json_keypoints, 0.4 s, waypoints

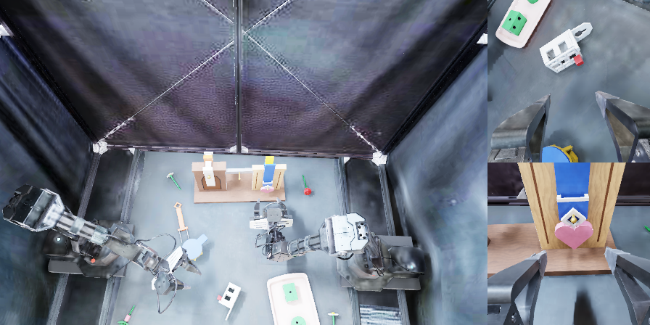R 191 -119 84, 96 8 -27, 8 -100 -1, 61. L -103 125 113, -27 -74 -61, -69 59 -42, 49. Camera -240 -37 1267, 44 1 -90, 4 -100 1
{"right": {"points": [76.1, -129.1, 116.2, 187.9, -78.4, 84.6, 194.8, -159.6, 83.9]}, "left": {"points": [-70.7, 214.4, 186.5, -126.3, 145.5, 98.6, -78.9, 104.7, 127.6]}}

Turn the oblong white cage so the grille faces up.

{"right": {"points": [75.9, -129.1, 116.5, 187.6, -78.0, 84.8, 194.6, -159.9, 84.1]}, "left": {"points": [-79.1, 199.1, 115.9, -151.9, 120.1, 52.0, -88.1, 91.9, 52.4]}}
